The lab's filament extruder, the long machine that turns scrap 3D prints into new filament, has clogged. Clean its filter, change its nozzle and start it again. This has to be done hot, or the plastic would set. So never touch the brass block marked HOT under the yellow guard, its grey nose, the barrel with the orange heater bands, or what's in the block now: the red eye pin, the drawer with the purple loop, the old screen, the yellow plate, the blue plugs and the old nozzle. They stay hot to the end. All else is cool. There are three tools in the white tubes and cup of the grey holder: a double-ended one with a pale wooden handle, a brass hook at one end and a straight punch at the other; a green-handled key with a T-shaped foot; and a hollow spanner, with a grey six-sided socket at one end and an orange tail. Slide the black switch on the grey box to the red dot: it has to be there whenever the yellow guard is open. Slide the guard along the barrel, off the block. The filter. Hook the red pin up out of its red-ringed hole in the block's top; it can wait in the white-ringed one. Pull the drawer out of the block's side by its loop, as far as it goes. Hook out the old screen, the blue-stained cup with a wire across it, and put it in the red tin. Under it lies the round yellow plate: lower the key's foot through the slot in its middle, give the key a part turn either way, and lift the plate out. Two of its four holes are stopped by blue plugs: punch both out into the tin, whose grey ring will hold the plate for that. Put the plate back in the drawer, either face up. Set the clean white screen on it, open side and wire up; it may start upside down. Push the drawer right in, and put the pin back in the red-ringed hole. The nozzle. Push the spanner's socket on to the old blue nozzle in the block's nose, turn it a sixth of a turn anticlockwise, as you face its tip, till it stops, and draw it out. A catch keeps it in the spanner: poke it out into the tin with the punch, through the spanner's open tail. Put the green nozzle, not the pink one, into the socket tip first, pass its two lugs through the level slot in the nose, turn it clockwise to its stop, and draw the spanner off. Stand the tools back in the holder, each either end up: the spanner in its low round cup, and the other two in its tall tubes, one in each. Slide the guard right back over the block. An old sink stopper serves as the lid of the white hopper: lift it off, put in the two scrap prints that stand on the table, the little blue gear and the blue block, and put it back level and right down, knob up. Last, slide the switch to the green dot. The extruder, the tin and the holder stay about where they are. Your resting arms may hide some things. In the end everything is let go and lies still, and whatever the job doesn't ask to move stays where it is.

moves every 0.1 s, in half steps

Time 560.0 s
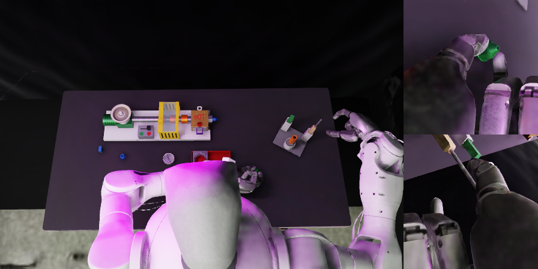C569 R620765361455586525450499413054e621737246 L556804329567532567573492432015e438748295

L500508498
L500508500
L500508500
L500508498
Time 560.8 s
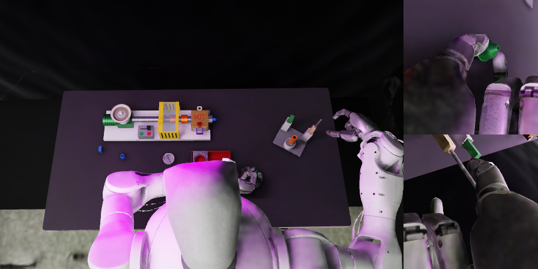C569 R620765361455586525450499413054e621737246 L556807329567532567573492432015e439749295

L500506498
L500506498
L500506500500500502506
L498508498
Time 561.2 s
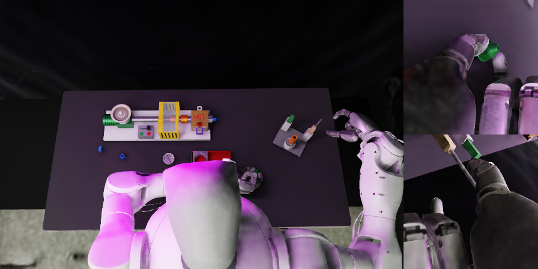C569 R620765361455586525450499413054e621737246 L556807329567531567573492432015e440749295

L498506498
L498506498
L498506498
L496506498
L496506498
L496506500
L498506500
L498506498
L496506498
L496506498
L498506498
L498506500
L496506500
L496506498
L496506498
L496504498
L496504498
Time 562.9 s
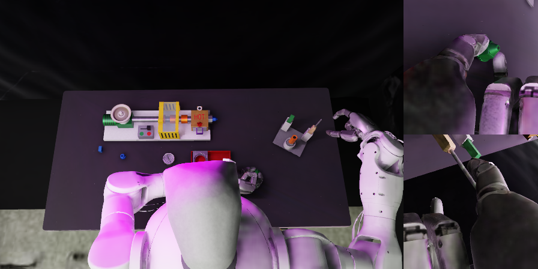C569 R620765361455586525450499413054e621737246 L556807328567532567573492432015e440749295

L498502500
hold
L498502500500500500514
hold
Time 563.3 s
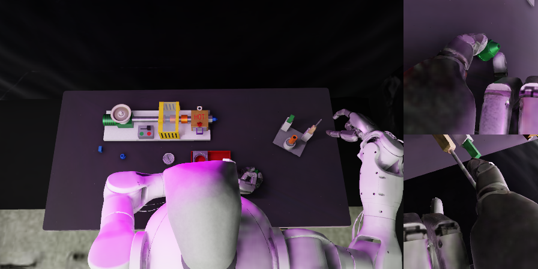C569 R620765361455586525450499413054e621737246 L556807328567532567573493432020e440749295

L498502500500500500496
L500498500500500500491
hold
hold
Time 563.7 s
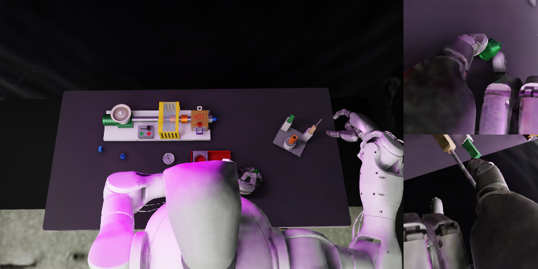C569 R620765361455586525450499413054e621737246 L556808328567532567573493432016e440749295

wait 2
L500498500500500500504
L500496500
L500494500500500500511
L500492500500500500510
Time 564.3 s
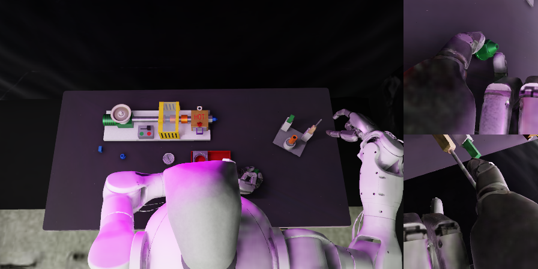C569 R620765361455586525450499413054e621737246 L556806328567532567573493432024e439749295

L500484500500500500514
L500476500500500500510
L500480502500500500505
L498480502500500500508
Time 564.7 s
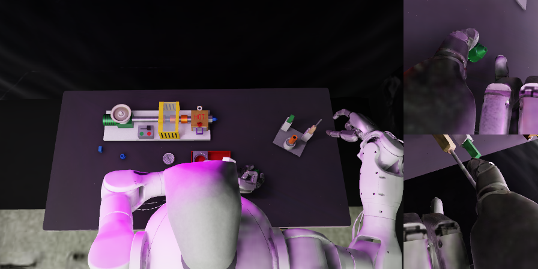C569 R620765361455586525450499413054e621737246 L556802328567532567573492432036e438748296

L498474500500500500508
L500482500
L500496500
hold
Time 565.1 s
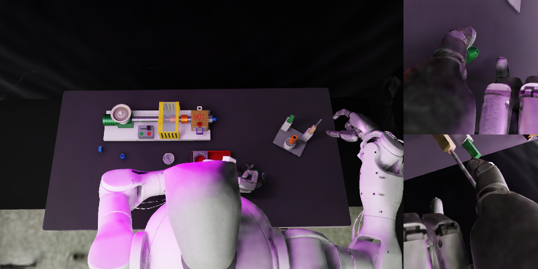C569 R620765361455586525450499413054e621737246 L556799328567532567573492432041e437747296

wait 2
R494510504502498500491
R488520505502498500491
R486522505502500500487
R486522505502500500492
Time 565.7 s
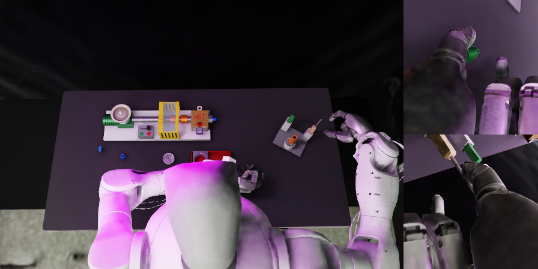C569 R617769361455585526450500413040e620738246 L556800328567532567573492432041e437747296

R485524507
R485522507
R485522507502500502500
R490518505
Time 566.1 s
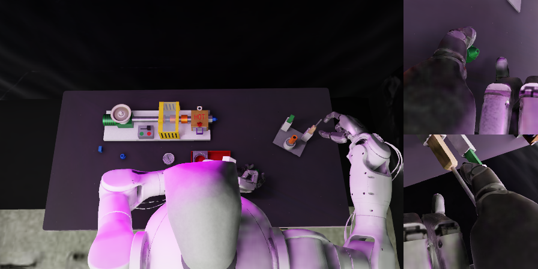C569 R614773363454585526450500413038e619740247 L556800328567532567573492432041e437747296

R488518505
R485520507
R485524507502498500500
R487520507
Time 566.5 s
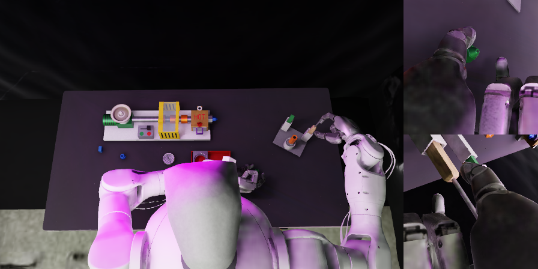C569 R612778364454585526451501413038e618742248 L556800328567532567573492432041e437747296

R487518507
R489520507
R492518505
R492512503
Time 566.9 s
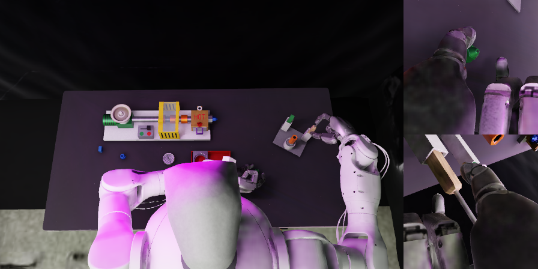C569 R609782365454585526451501413038e617743249 L556800328567532567573492432041e437747296

R496506504
R498504504
R498502502502500500463
R498500500502500500463
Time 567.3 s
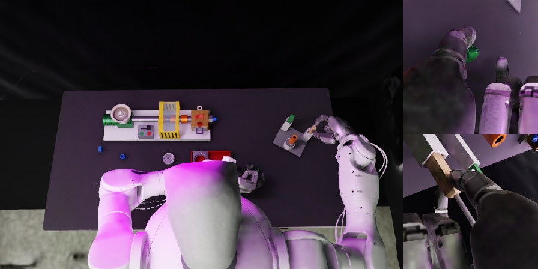C569 R609783365454584527451501413012e616744249 L556800328567532567573492432041e437747296

R500500500500500500490
R500500500500500500490
R500500500500500500490
R500488500
R500476500
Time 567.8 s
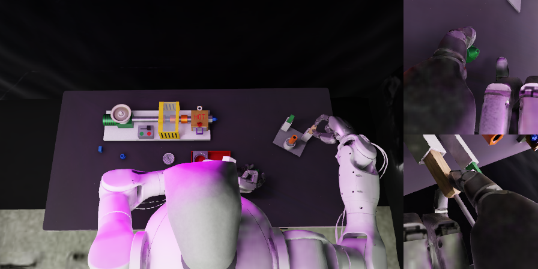C569 R609781365454584527451501413012e617744249 L556800328567532567573492432041e437747296

R500470500
R502472500
R502472500
R500472500
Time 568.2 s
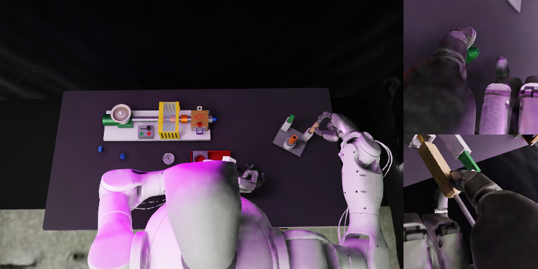C569 R609775365454584527451501413012e617742248 L556800328567532567573492432041e437747296

R500472500
R500474500
R500472500
R500472500
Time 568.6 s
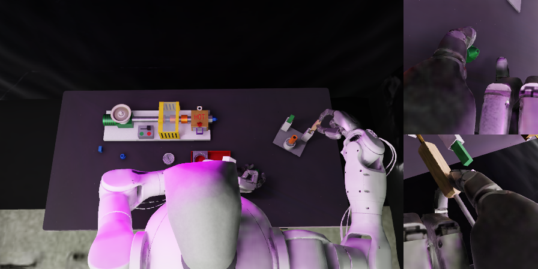C569 R609769365454584527451501413012e618741249 L556800328567532567573492432041e437747296

R502472500
R502472500
R500470500
R500472500
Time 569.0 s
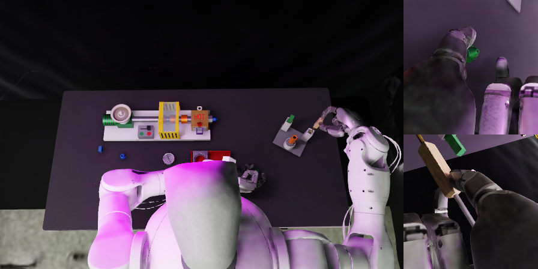C569 R609763365454584527451501413012e619740249 L556800328567532567573492432041e437747296

R500472500
R500472500
R500482502
R500494502
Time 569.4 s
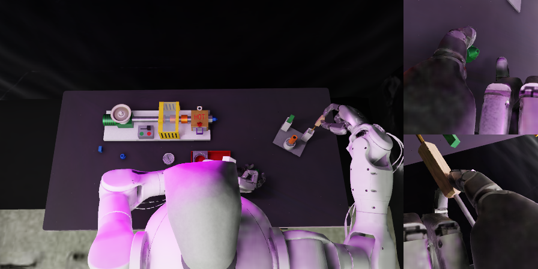C569 R609759365454584527451501413012e620739249 L556800328567532567573492432041e437747296

hold
hold
L500496506508502503500e502494504
L500482520531506511500e503484514
L503464534553508516500e506472525
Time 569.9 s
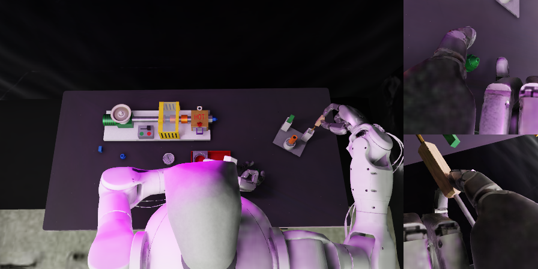C569 R609759365454584527451501413012e620739250 L556797331567524570571508430041e437745298

L505450539563508517500e506466529
L505448537559506515500e506468525
L504462524540504507500e505478516
L503482508514502501500e502490506
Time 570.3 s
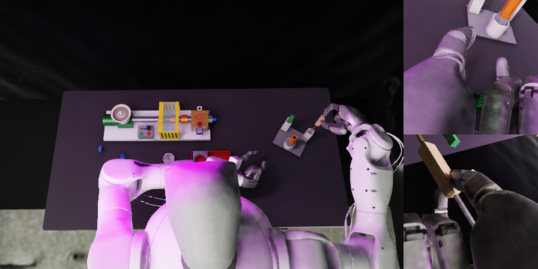C569 R609759365454584527451501413012e620739250 L557788337569505573566537435041e438739302

L502496500
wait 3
L500498502502500500500e500498502
L497494510508500503500e500496502
L494488522516500503500e498492506
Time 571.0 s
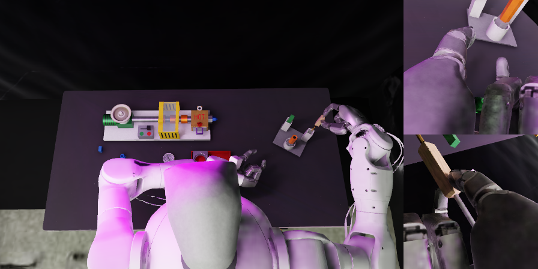C569 R609759365454584527451501413012e620739250 L556787339569503573566541437041e438739303

L489480531522500502500e497486508
L487474539528500502500e495482510
L484466545536500503500e495478512
L484456549542500503500e495474514
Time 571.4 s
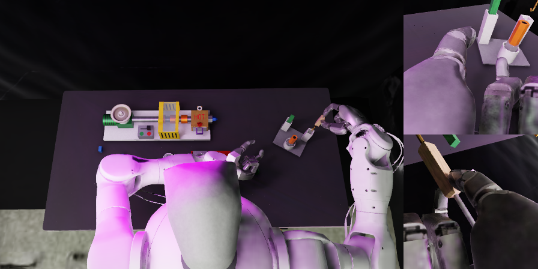C569 R609759365454584527451501413012e620739250 L554781347569487571565556448042e437734305

L484446551546500504500e493470513
L482436551550502504500e493468515
L482428549556504505500e491464515
L483422543560508503500e491460515
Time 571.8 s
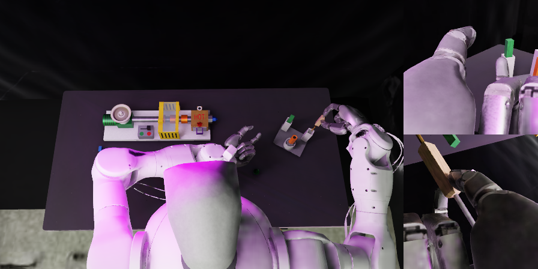C569 R609759365454584527451501413012e620739250 L550766357571462559562573472042e435727308

L483416535562510503500e491458513
L484412525564512503500e489454513
L487410513564516503500e489452511
L488412501566518503500e489450511
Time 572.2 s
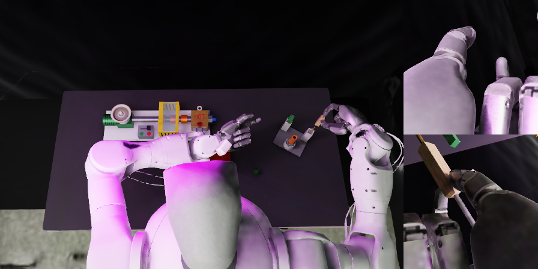C569 R609759365454584527451501413012e620739250 L547747361577443528559581504042e433718311

L487416489566522505500e489448509
L486424479566526507500e487446507
L484434469563528509500e488446503
L481446462561530511500e488446501
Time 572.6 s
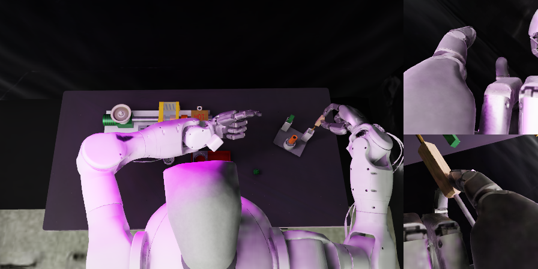C569 R609759365454584527451501413012e620739250 L544732355581444483558576531042e431707312

L477460458561532515500e488446499
L471474456557534517500e488446497
L466484455553534520500e488448495
L461496459550534524500e489448493
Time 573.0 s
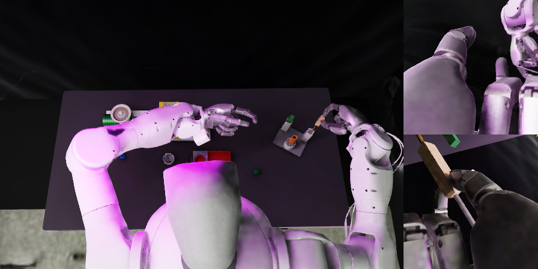C569 R609759365454584527451501413012e620739250 L538728345578472444558567546042e429695311

L455506464548534526500e491450491
L448514472544532528500e491452489
L442518477538530529500e491456487
L437520483534528531500e491458487
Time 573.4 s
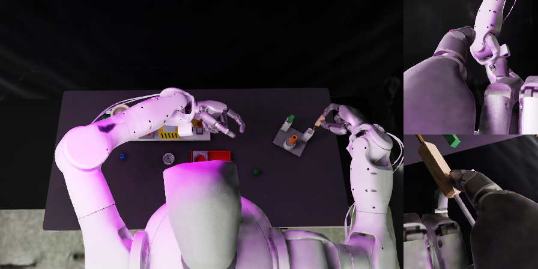C569 R609759365454584527451501413012e620739250 L526731339563508423556564553042e427686309

L433520491532526531500e491460485
L432520497530524530500e493462485
L434518501526520530500e493466485
L435514505522518530500e493470485
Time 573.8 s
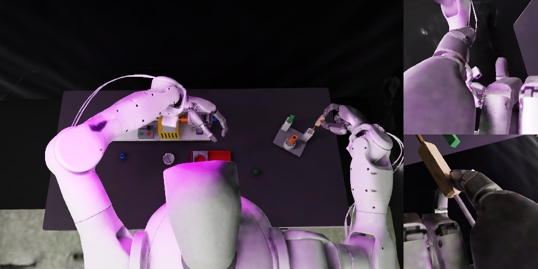C569 R609759365454584527451501413012e620739250 L512736338544537418551565557042e425678306

L437512507518514528500e495474488
L445508508514510523500e495476488
L453506506513510519500e495482490
L461504507509508517500e497486492
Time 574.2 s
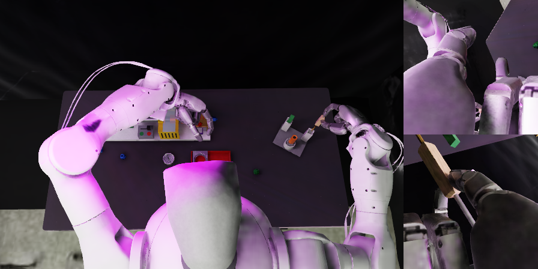C569 R609759365454584527451501413012e620739250 L501738340530552420545567560042e424674304

L471502506505504512500e496488494
L484502503504502506500e498492496
L492500499e498496498
hold
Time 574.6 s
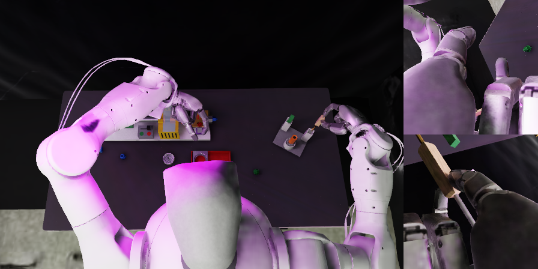C569 R609759365454584527451501413012e619740250 L498738340527554421543567560042e424672303

hold
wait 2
R462498503504490506490e496504504
R365486505514466523490e487518515
R268462493527440540490e476530526
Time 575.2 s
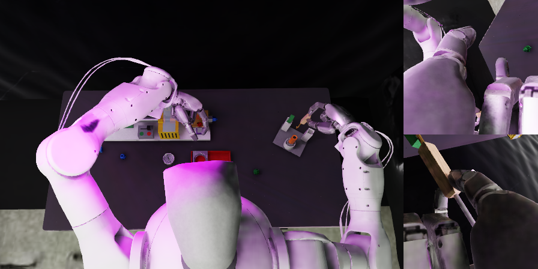C569 R588756366439576523468503405012e618742252 L498738340527555421543567561042e424672303

R230436466532426551490e471534534
R262426445528432548490e473528534
R349444452520456532490e480518524
R443476479507482513490e491508509
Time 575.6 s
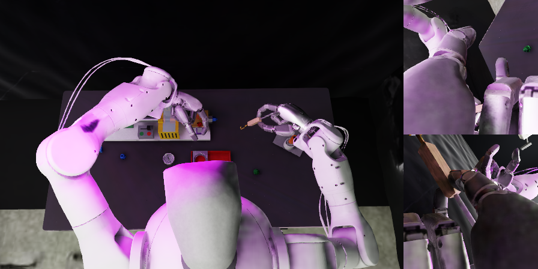C569 R548744357415553505504516401012e613747257 L498738340527554421543567560042e424672303

R490494495
hold
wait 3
R472510478498490504490e494506498
R400532420493466515490e483520491
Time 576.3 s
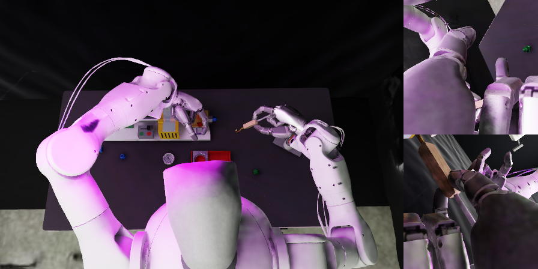C569 R542746352413550497512514402012e612748257 L498738340527555421543567560042e424672303

R338540350486440529490e469532483
R325522307483430537490e461538481
R357498312485436539490e464534479
R414486373490458527490e475522486
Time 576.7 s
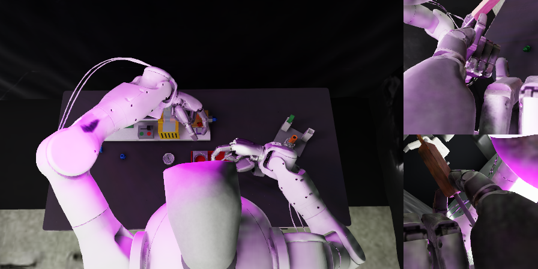C569 R510749316415525453551513415012e605754253 L498738340527555421543567560042e424672303

R470492449497484512490e490508495
R495498490
hold
hold
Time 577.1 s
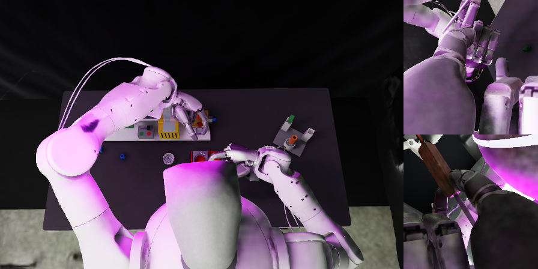C569 R508748312417522449554514417012e604755253 L498738340527555421543567560042e423673303

hold
L504506494e496506502
L512520475496502500500e484524503
L522530454494504498500e468548503
L527534438494504496500e454566500
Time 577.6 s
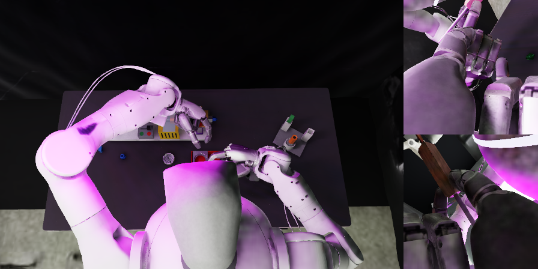C569 R508748312417522449554514417012e604755253 L501743333525552419544568558042e419680303

L523528436496502496500e448576494
L515518439500500496500e445578486
L506510450506498496500e448574478
L497504464508494499500e454564474
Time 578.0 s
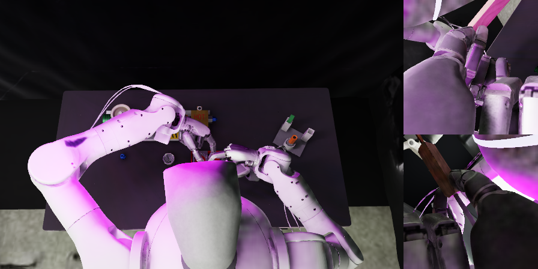C569 R508748312417522449554514417012e604755253 L504746321526554420545566559042e409694300

L492502475506494500500e466548475
L493500487504496502500e479528484
L498500496e493510493
hold
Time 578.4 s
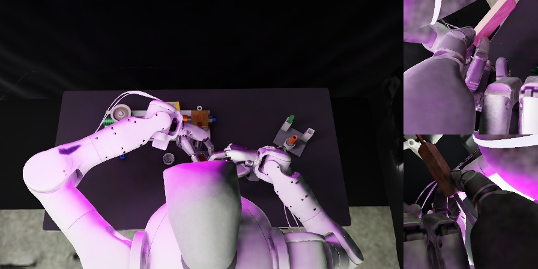C569 R508748312417522449554514417012e604755253 L503746319527556422543565562042e405700297

hold
hold
hold
L503504492500500500487
L505506486498502500487
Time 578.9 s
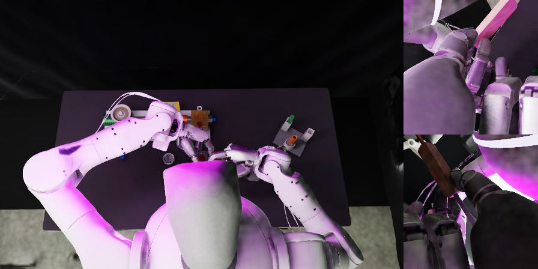C569 R508748312417522449554514417012e604755253 L503747318527556422543565562034e404700297

L503506488498502500494
L503506488
L503506488e502480502
L503508490e504476502
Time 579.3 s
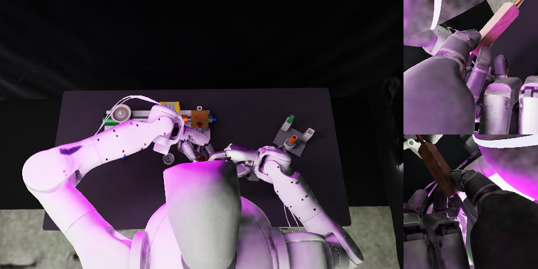C569 R508748312417522449554514417012e604755253 L504748315527555421544566561030e405699297

L503506490500500502500
L503506490
L503504492
L503504492
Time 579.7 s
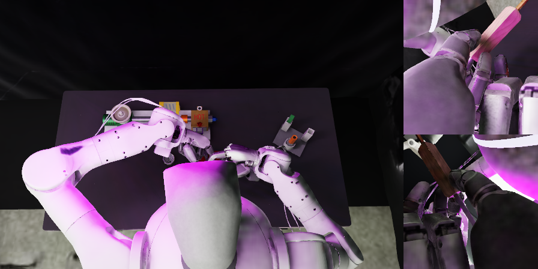C569 R508748312417522449554514417012e604755253 L505749313526555421543566561030e405698297

L502504494498502500500
L502504494
L502504494
L502504494e502486500
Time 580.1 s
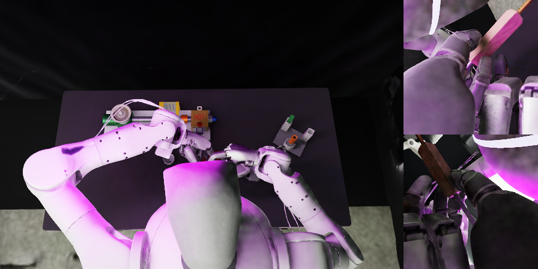C569 R508748312417522449554514417012e604755253 L505750312526554420544567560030e405698298

L500502496e502484500
L500500496
L502502496
L502504496
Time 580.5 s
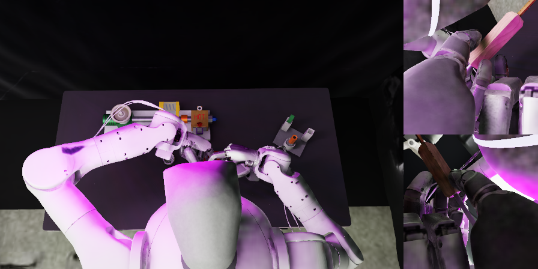C569 R508748312417522449554514417012e604755253 L505751311526555420544567560030e405696298

L502506494
L500504494
L500504494
L500504496
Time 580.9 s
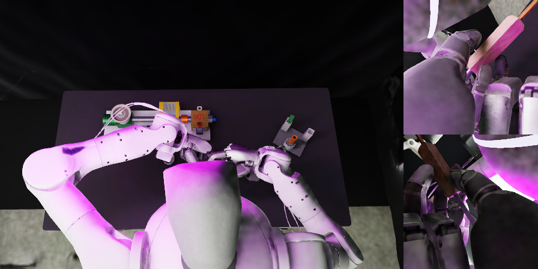C569 R508748312417522449554514417012e604755253 L506751310526554420544567560030e405697298

L500502498500500500470
L500500500500500500470
L500500502500500500489
L500500500500500500489
L500500500500500500489
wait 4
R500500500500500500522
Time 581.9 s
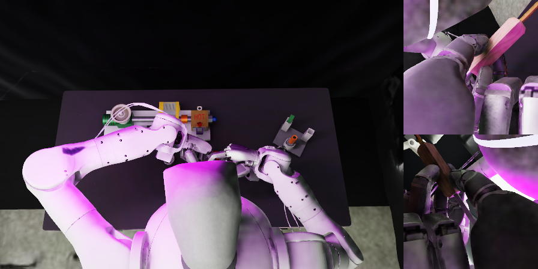C569 R508748312417522450554514417012e604755253 L506752309526554420544567560013e405697298

R500500500500500500522
R500500500500500500516
hold
hold
